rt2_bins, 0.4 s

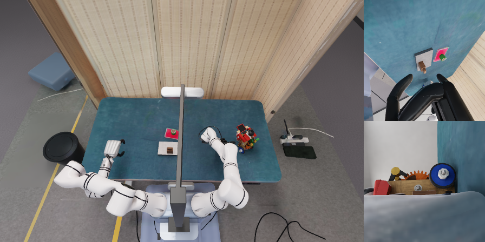R 433 -395 72, -20 -98 -2, 4 2 -100, 59, tips -28 86 132, -42 133 149, -35 73 84, -48 74 69, -61 80 56. L 349 352 213, 31 -64 -70, 90 -4 44, 44, tips 30 87 121, 52 127 139, 44 73 82, 57 75 69, 70 80 55. Camera -156 -2 1303, 54 -1 -84, -1 -100 1

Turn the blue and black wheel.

0 127 167 135 151 112 125 95 128 128 128 128 128 128 128 128 128 128 128 128 128 128 128 128 128 128 128 128 128 132 128 128 128 128 128 128 128 128 128 128 128 128 128 128 128
